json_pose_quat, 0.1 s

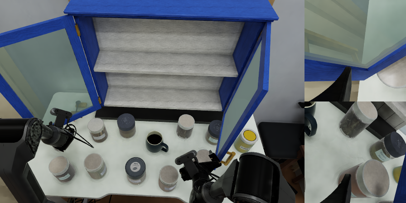R 242 -171 191, 80 -16 -57, 24 -80 56, 99. L 355 445 191, 56 56 -61, 12 -78 -61, 99. Camera -90 4 965, 62 2 -79, 4 -100 0
{"right": {"position": [0.242, -0.171, 0.191], "rotation": [0.211, 0.853, 0.241, 0.412], "gripper": 0.099}, "left": {"position": [0.355, 0.445, 0.191], "rotation": [0.328, -0.896, 0.042, -0.295], "gripper": 0.099}}

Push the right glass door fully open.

{"right": {"position": [0.229, -0.202, 0.184], "rotation": [0.225, 0.865, 0.248, 0.373]}, "left": {"gripper": 0.100}}
